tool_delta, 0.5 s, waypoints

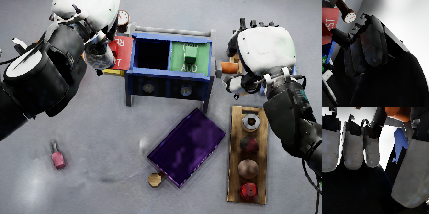R 136 808 313, -75 63 19, -9 18 -98, 37, tips 44 105 69, 46 42 75, 27 74 5, 40 74 -9, 51 73 -27. L -89 704 306, 63 77 -9, 11 3 99, 18, tips 36 -95 68, 35 -49 69, 12 -75 5, 24 -76 -10, 38 -78 -26. Camera 890, 0 96 27, 100 0 0

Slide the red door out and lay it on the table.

R500500500500500500506t500500500i500500500 L506498480501514501482t500500500
